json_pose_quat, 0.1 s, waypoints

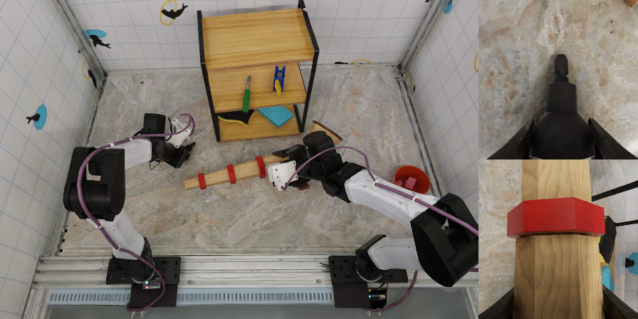R 276 -73 121, 48 63 -61, 69 17 71, 54. L 372 229 22, 43 -28 -86, -57 -82 -1, 40. Camera -179 5 951, 49 3 -87, 0 -100 -4
{"right": {"position": [0.276, -0.073, 0.121], "rotation": [0.044, 0.475, 0.762, 0.438], "gripper": 0.054}, "left": {"position": [0.372, 0.229, 0.022], "rotation": [0.074, 0.920, -0.287, 0.256], "gripper": 0.040}}

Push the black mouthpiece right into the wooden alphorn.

{"right": {"position": [0.277, -0.073, 0.122], "gripper": 0.041}, "left": {"position": [0.332, 0.239, 0.062], "rotation": [0.112, 0.892, -0.361, 0.248], "gripper": 0.034}}
